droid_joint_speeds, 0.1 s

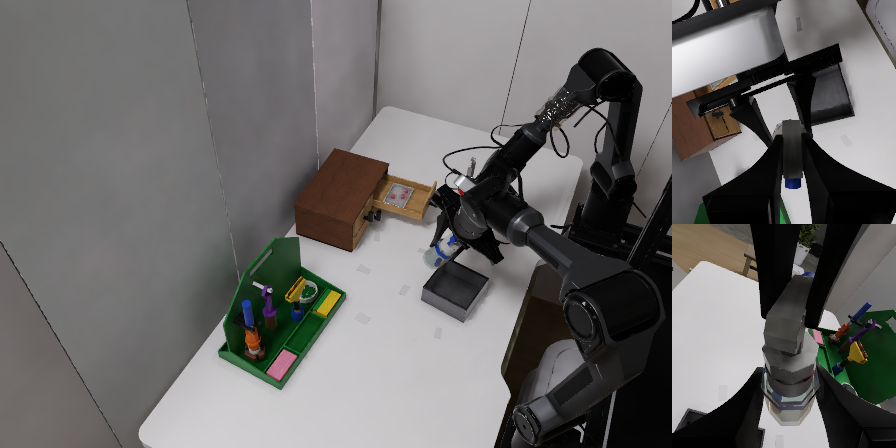R joints 35 103 -42 -57 -48 -1, 260 46 180, 21 92 -33, 89 -4 45, 40. L joints -40 80 -62 -17 49 88, 232 53 243, 21 -46 -86, -83 39 -41, 14. Camera 95 842 1046, 32 -63 -71, -89 -45 0

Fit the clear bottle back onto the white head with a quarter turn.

[-0.06, 0.01, -0.14, -0.44, 0.03, 0.30, 0.70, 0.01, 0.25, -0.39, 0.06, 0.48, 0.49, 1.00]
